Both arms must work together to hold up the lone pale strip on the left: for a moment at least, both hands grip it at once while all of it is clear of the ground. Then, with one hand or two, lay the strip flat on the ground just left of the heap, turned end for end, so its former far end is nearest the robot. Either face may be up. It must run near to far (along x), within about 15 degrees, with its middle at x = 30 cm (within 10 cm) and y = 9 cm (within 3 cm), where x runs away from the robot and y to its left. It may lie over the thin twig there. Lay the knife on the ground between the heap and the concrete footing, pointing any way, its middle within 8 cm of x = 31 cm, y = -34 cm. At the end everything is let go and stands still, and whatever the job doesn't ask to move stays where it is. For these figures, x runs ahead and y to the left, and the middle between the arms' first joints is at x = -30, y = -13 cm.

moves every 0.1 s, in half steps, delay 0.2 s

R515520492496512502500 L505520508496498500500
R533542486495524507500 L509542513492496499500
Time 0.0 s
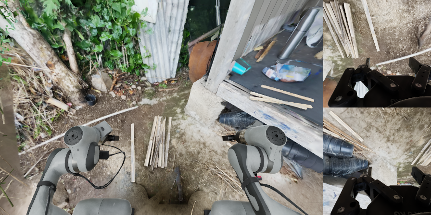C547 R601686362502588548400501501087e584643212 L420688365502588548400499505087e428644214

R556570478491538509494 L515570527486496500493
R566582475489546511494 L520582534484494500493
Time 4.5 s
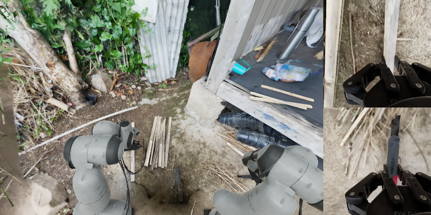C547 R660775336500600500501500600026e605621290 L438778391501600496401500489025e434627315

R412492582498462500490 L505464512504548500490
R407506590498458500490 L510482515502550500490
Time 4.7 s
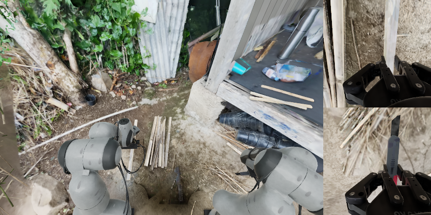C547 R654770341500600500491500600026e600619286 L439771392501600498400501503025e434624310

R411504590500460500490 L508484519500550500490
R415500590500460502490 L508486519500552500490
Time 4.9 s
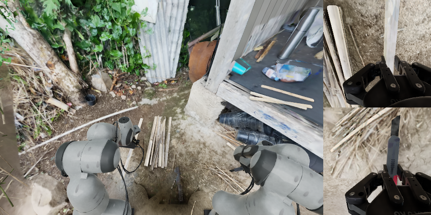C547 R644769350500600500476500597026e598619288 L440768393500600499402501521025e433623307

R411500588500460502490 L508490519500552500490
R409500592500460502490 L510494519500550500490
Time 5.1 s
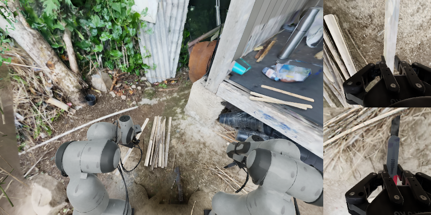C547 R635769360500600500461500592026e597619291 L441766395500600499408501540025e433623308

R411502590498460500490 L510494519500550500490
R411502588498458500490 L508494519500552500490
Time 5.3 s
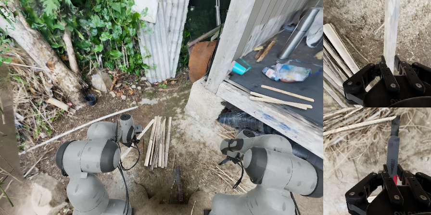C547 R622769372500600500443499582026e595621296 L442765398500600499421500561025e433624308

R413502590498458500490 L508496519500552500490
R411502590500460500490 L508496521500550500490
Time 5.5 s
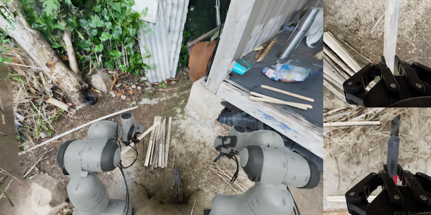C547 R615769379500600500434500575026e595622299 L443765399500600500431500572025e433624309

R411500592500460500490 L508498521500550500490
R411502592500460500490 L508496519500550500490
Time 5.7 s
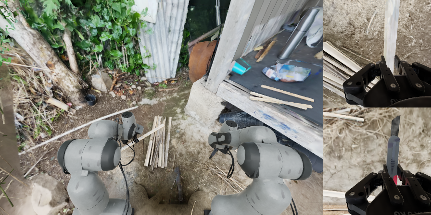C547 R605769388500600500423500563026e594624305 L444764401500600500446500584025e433625310

R413502590498458500490 L508496519500552500490
R413502590498458500490 L508496517500546500490
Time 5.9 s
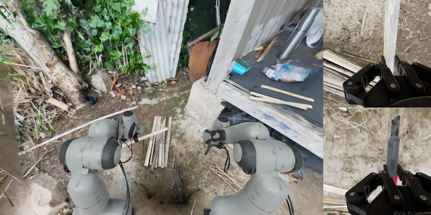C547 R595769398500600500414500551026e593626310 L445764403500600500464500593025e433625312

R411500592498460500490 L506498515500540500490
R413504592498460498490 L505498512500530500490
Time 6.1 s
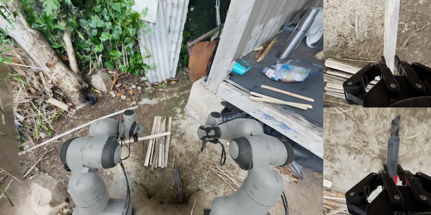C547 R583769409499600500405499532026e592631318 L447763405500600500486500599025e433626313

R411510592498460498490 L503498510498520500490
R439534567500472500490 L500498504498510500490
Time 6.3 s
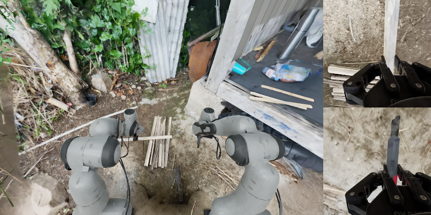C547 R576769416500600500402500521026e591634323 L447763406500600500496500600025e433626314

R466554542500484500490
R494556515500492500490
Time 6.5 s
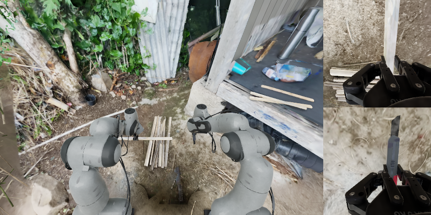C547 R565772427500600499400500506026e589641330 L448763407500600499502501600025e433627314

R495544511
R498522502
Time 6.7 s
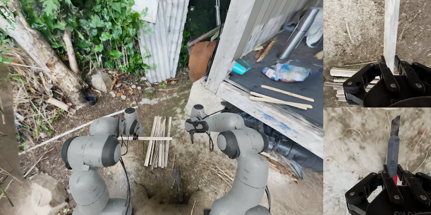C547 R565779428500600499400500502026e589645334 L448763407500600499502501600025e433627314

R502514502
R502506502
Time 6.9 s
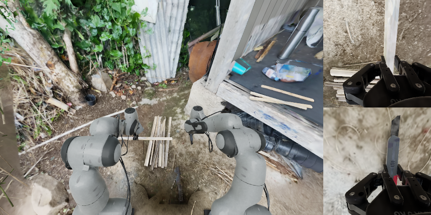C547 R564781428499600499400499502026e589647336 L448763407500600499502501600025e433627314

R502506502
R502506502
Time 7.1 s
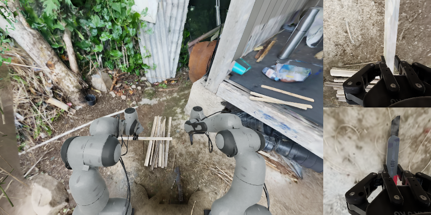C547 R564782428500600499400500502025e588647336 L448763407500600499502501600025e433627314

R502504502
R500504502
R500504502
R500504502
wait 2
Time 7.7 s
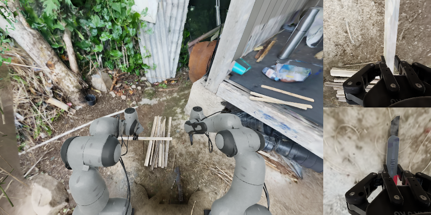C547 R564782428500600499400500502025e588647336 L448763407500600499502501600025e433627314

R500502502500500500530
R500500500500500500530
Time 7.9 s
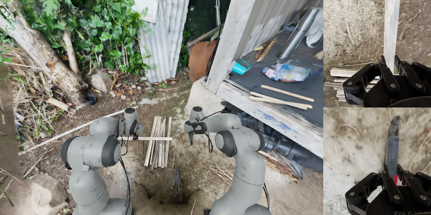C547 R564782429500600499400500502026e588648336 L448763407500600499502501600025e433627314

R500500500500500500530
R500496498500500500522
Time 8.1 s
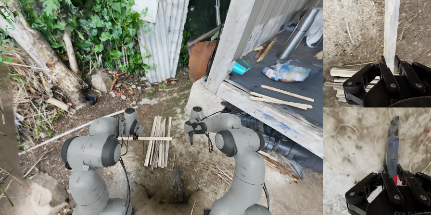C547 R565783429500600499400500502033e588648336 L448763407500600499502501600025e433627314

R494472497500500500513
R489452495
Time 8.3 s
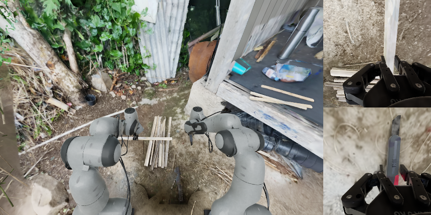C547 R565783429500600499400500502046e588648336 L448763407500600499502501600025e433627314

R479422488498498500500
R472406485
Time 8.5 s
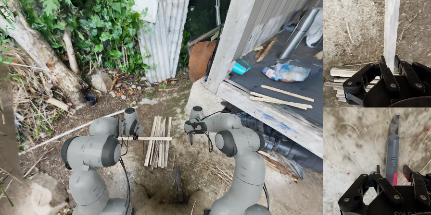C547 R564778429500600500400500502055e588645334 L448763407500600499502501600025e433627314

R443404476498476500500
R420412468498456500500
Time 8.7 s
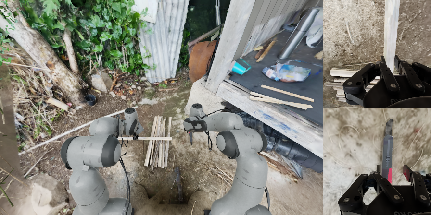C547 R562771429500600500400500501055e587642332 L448763407500600499502501600025e433627314

R400448465498444500500
R402474466500436500500
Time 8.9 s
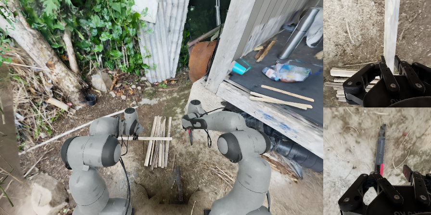C547 R555761427500600500401500489055e585638327 L448763407500600499502501600025e433627314

R404492468500432500500
R404492470500432500500
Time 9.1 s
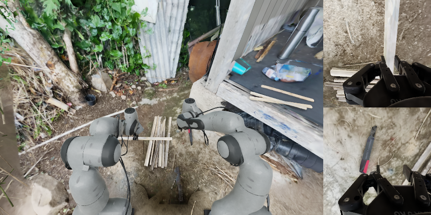C547 R541756422501600500408500461055e582635324 L448763407500600499502501600025e433627314

R404490472498432500500
R404490472498432500500
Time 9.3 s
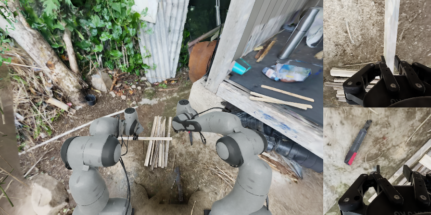C547 R533755420501600500418501443055e581635324 L448763407500600499502501600025e433627314

R404490472498432500500
R402490470500432500500
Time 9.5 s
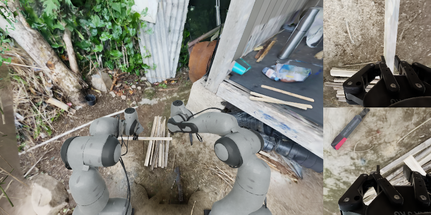C547 R520754416500600500440500420055e578636325 L448763407500600499502501600025e433627314

R396500469498434500500
R392512469498434500500
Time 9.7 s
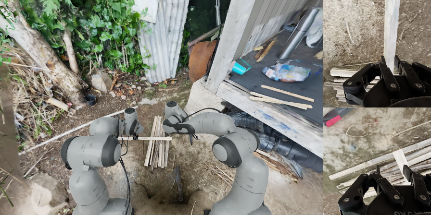C547 R512753414500600500457500410055e576637325 L448763407500600499502501600025e433627314

R409536476498456500500
R430550481500478500500
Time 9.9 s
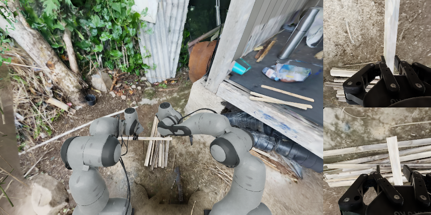C547 R501753410500600500481500402055e573639327 L448763407500600499502501600025e433627314

R461546490500490500500
R473534495
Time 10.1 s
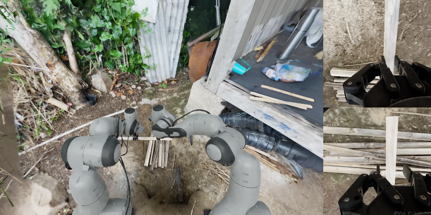C547 R491757407500600500495500400055e570643330 L448763407500600499502501600025e433627314

R492512501
hold
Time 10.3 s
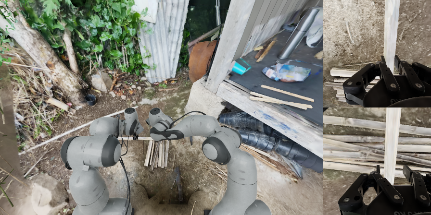C547 R487762406500600500498500400055e567646332 L448763407500600499502501600025e433627314

hold
hold
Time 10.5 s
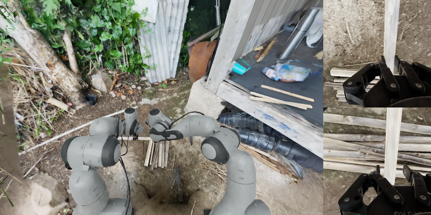C547 R486763406500600500498500400055e567647333 L448763407500600499502501600025e433627314

hold
hold
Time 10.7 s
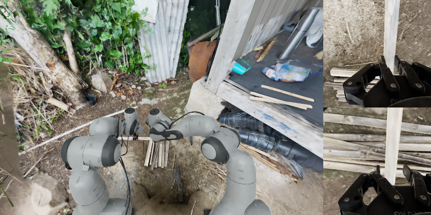C547 R486763407500600500498500400055e567647333 L448763407500600499502501600025e433627314

R500496502500500498460
R500496504500500498460
R500496504500500498460
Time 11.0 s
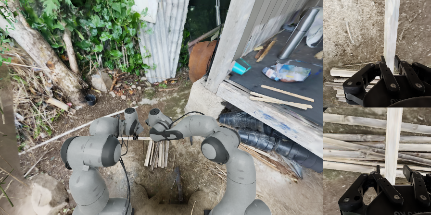C547 R486763406500600500498500400054e567647333 L448763407500600499502501600025e433627314

R500500502500500500460
R500502500500500500466
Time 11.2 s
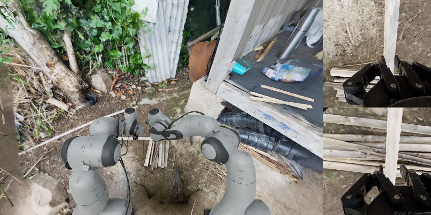C547 R487763407501600500498500400033e566647333 L448763407500600499502501600025e433627314

R498502500500500500475
R498502500500500500475
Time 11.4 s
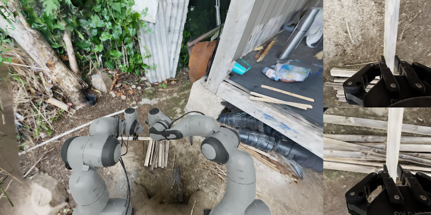C547 R487763407501600500498500400025e566647333 L448763407500600499502501600025e433627314

R498502500500500500475 L500500502502500500530
L500500502502500500530
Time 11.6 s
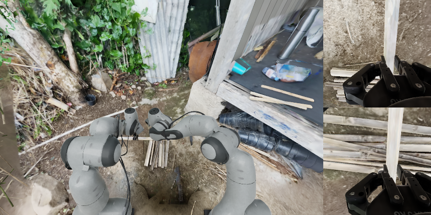C547 R487763407501600500498500400025e566647333 L448763407500600499502501600025e433627314

L500498500500500500530
L500498496498500500521
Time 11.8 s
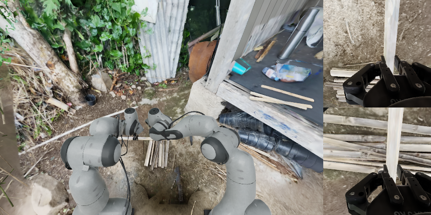C547 R487763407501600500498500400025e566648333 L448763407500600500502500600029e433627314

L500476500500500500511
L500454500
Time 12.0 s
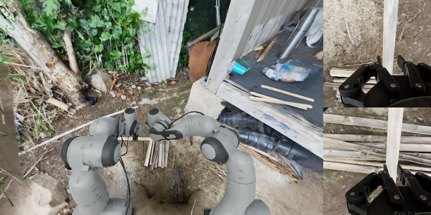C547 R486763407501600500498500400025e566648333 L448763407500600500502500600052e433626314

R496500496500508500490 L475428495
R489500493500516500490 L449418491
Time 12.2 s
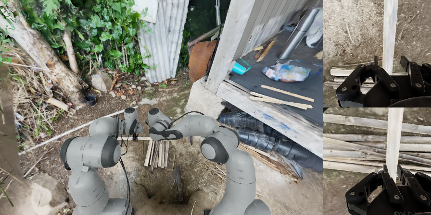C547 R486763407501600500498500400025e566648333 L448760408500600500502500600055e433626312

R476502486500528500490 L402444486
R470502485500538498490 L377472481
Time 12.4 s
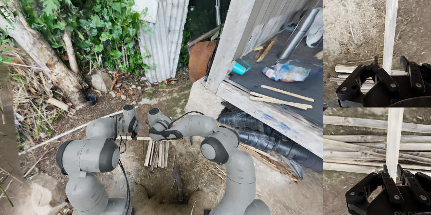C547 R486763407501600500494500400025e566648333 L444752407499600500502500600054e432623307

R464504482500546498490 L365494480
R460506480500550498490 L370490484
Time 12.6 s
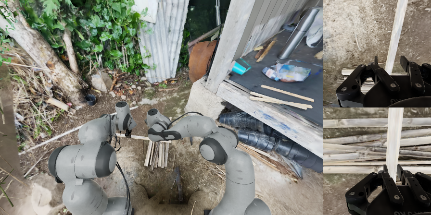C547 R483763405501600499478500403025e563648332 L429746405499600500502500600054e430621302

R458506480500552500490 L388486484
R460506480498554500490 L400490485
